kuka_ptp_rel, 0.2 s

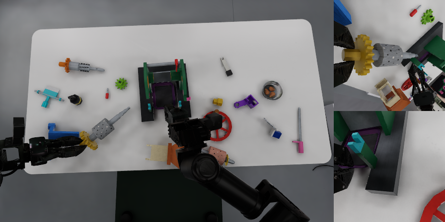R joints -14 -18 51 -110 -118 -44 -61, 432 1 23, 45 30 -84, -87 -5 -49, 3. L joints 19 63 1 -95 46 30 -64, 306 305 56, 13 -83 -54, -66 -48 58, 23. Camera 284 -8 867, 17 1 -99, -3 -100 -1

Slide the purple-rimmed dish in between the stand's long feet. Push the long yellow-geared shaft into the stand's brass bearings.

R: PTP_REL {A1 -0.56, A2 0.12, A3 0.03, A4 0.57, A5 -0.47, A6 0.06, A7 0.18}
R: GRIP(0.0)
L: GRIP(8.2)
